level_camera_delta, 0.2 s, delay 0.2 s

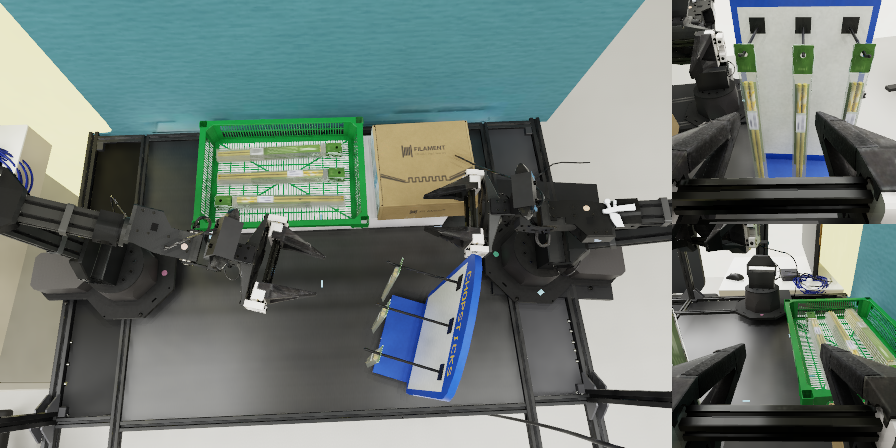R 168 755 283, -100 3 5, 5 -1 100, 56. L -35 711 162, 98 6 -21, -21 1 -98, 56. Camera 1032, 0 95 33, 100 0 0

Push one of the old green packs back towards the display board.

L524480483498505495500
